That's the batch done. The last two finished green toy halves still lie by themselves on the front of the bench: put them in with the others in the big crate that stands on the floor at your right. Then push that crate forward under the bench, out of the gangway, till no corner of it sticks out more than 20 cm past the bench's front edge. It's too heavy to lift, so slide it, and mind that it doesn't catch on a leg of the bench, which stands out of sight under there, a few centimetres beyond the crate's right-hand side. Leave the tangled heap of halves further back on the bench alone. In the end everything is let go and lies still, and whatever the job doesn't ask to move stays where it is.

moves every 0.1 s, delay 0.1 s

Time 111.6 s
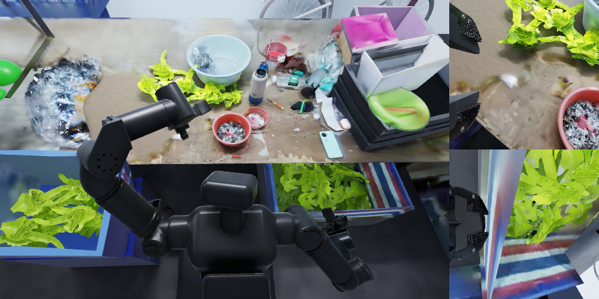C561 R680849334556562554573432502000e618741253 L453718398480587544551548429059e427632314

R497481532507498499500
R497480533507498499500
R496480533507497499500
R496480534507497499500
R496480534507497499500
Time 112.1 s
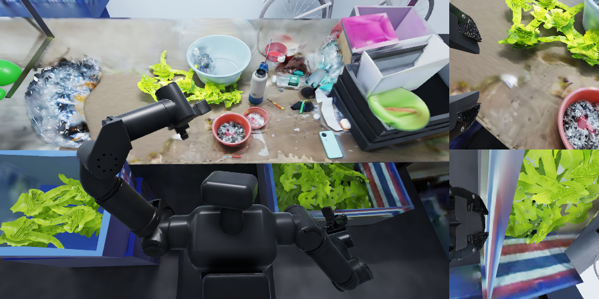C561 R680849335557562554573432502000e618741254 L453718398480587544551548429059e427632314

R496480534507497499500
R496480534507497499500
R496480533506497499500
R496480533506497499500
R495480533507498500500
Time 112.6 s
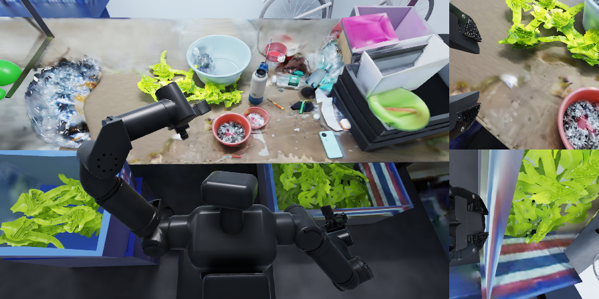C561 R679848337557562554573431502000e618741254 L453718398480587544551548429059e427632314

R495480533507498500500
R496480533507497499500
R496480533507497499500
R495480533507497499500
R495479533507497499500
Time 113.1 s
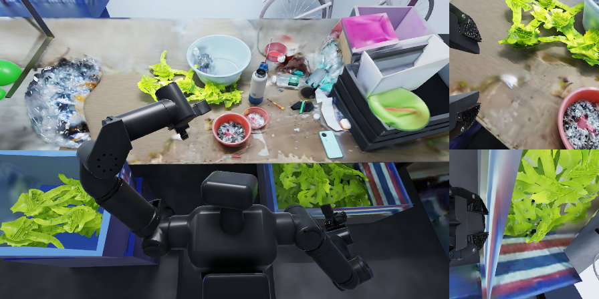C561 R679847338557562554573432502000e618740254 L453718398480587544551548429059e427632314

R495479534507497499500
R495480534507497499500
R496480533506497499500
R495480532506497500500
R495480532507497500500
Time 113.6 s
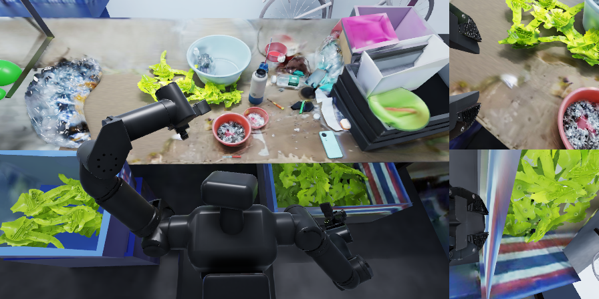C561 R678846340557562554573431502000e619740255 L453718398480587544551548429059e427632314

R495480532507497499500
R496481532506497499500
R496481532506497499500
R495480533507497499500
R495480533507498499500
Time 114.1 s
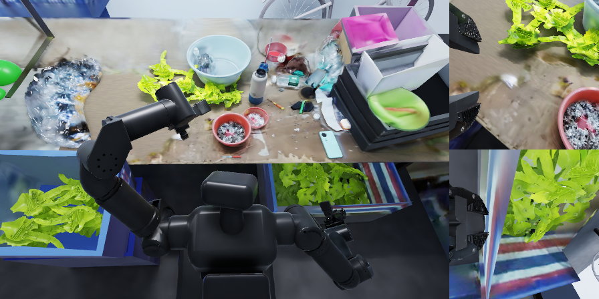C561 R678845341557562554573431502000e619740255 L453718398480587544551548429059e427632314

R495481531506498499500
R495481529507497500500
R495481527507497500500
R495481526506497500500
R500500500500500500500
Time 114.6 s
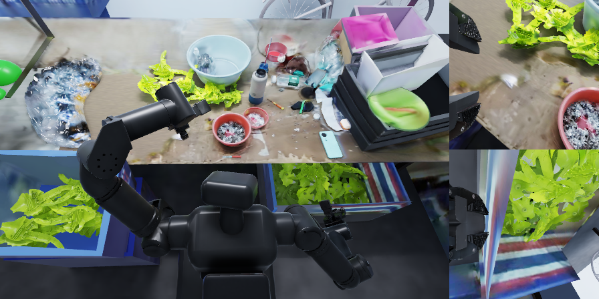C561 R678845343557562554573432501000e619740255 L453718398480587544551548429059e427632314

R500500500
R500498501
R499498502
R499498502
R499498502
R499498502
R499498502
R499498502
R499498502
R500499502
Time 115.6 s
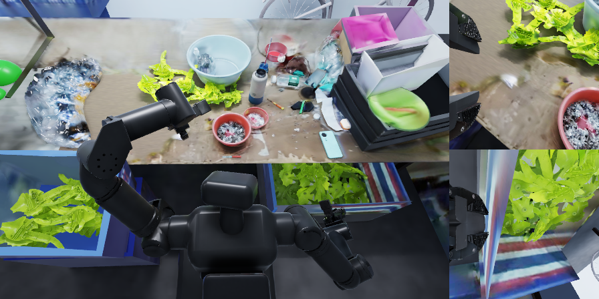C561 R677844343557562554573432501000e619740254 L453718398480587544551548429059e427632314

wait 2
R497495493
R495490485
R491482472500500500540
R489477463499501500540
R487470463499501500540
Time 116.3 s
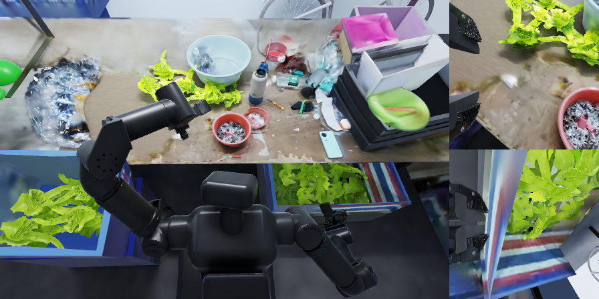C561 R674838337557561556573431501016e619734248 L453718398480587544551548429059e427632314

R486465467499500500525
R488468474499500500513
R491475477499500500506
R495485485
R499494490
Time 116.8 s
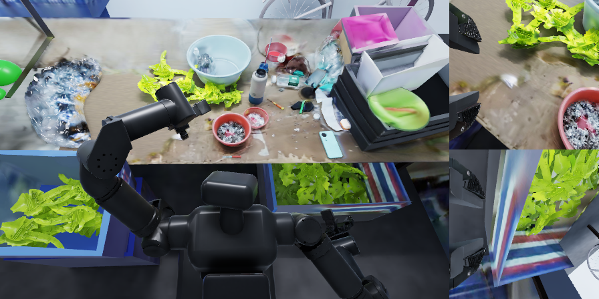C561 R668824325556561556573432501049e617720235 L453718398480587544551548429059e427632314

R501498495
R501501495
R501502496
R501502496
R501502496
R501502496
R501502496
R501502497
R501501497
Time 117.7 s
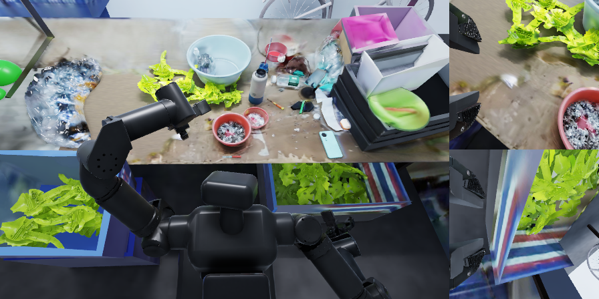C561 R668822324557561556573431501049e617719233 L453718398480587544551548429059e427632314

R501501498
R501501498
hold
hold
hold
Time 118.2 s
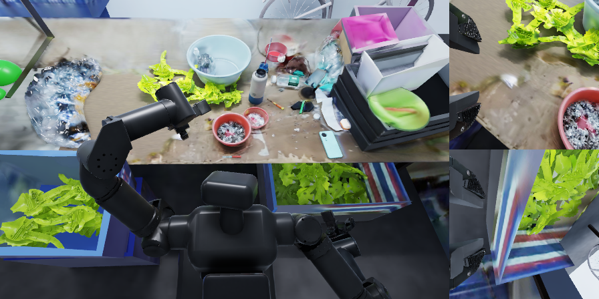C561 R668823323557561555573431501049e617718233 L453718398480587544551548429059e427632314

hold
hold
hold
hold
hold
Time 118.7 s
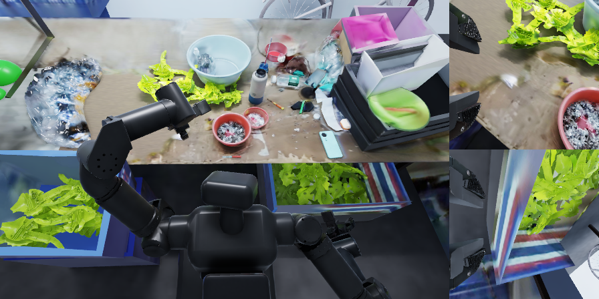C561 R668823323557561555573431501049e617718233 L453718398480587544551548429059e427632314

hold
hold
hold
hold
hold
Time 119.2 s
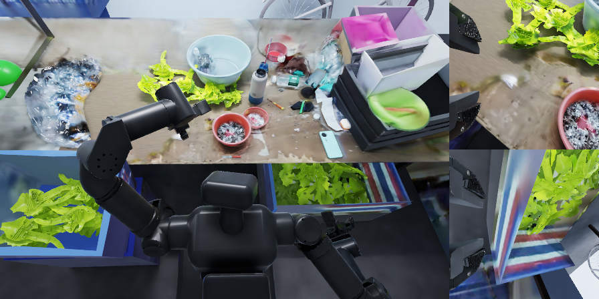C561 R668823323557561555573431501049e617718233 L453718398480587544551548429059e427632314

done
